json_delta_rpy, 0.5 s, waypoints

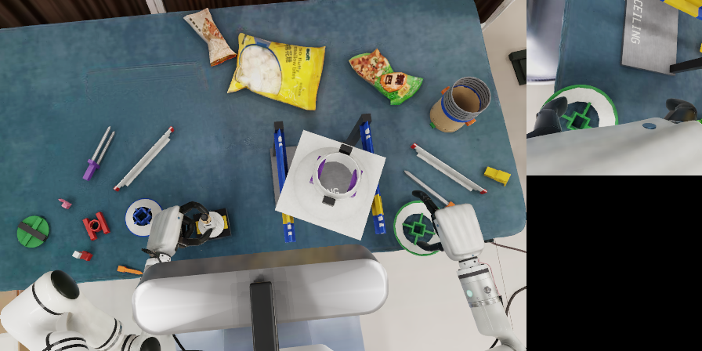R 288 -358 139, 35 44 -83, 91 7 42, 105, tips -2 71 141, -9 166 143, -18 69 92, -34 75 80, -50 77 69. L 340 104 95, 11 -86 -50, 99 11 2, 30, tips -1 97 119, 17 125 146, 20 69 88, 37 74 78, 53 78 69. Camera 199 -6 1119, 22 -3 -97, -11 -99 0

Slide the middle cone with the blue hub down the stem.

{"right": {"position": {"x": 8.8, "y": -11.1, "z": -8.3}, "rotation": {"roll": -0.7, "pitch": 10.5, "yaw": -3.1}, "grip": 0.17, "thumb": {"thumb_x": 3.4, "thumb_y": 28.9, "thumb_z": -21.8}, "index": {"index_x": -3.3, "index_y": -42.2, "index_z": 3.2}}, "left": {"position": {"x": -1.9, "y": 27.8, "z": 33.6}, "rotation": {"roll": 3.8, "pitch": -1.3, "yaw": -1.7}, "grip": 0.43, "thumb": {"thumb_x": 0.6, "thumb_y": -2.0, "thumb_z": 2.8}, "index": {"index_x": 0.0, "index_y": 4.1, "index_z": 0.7}}}
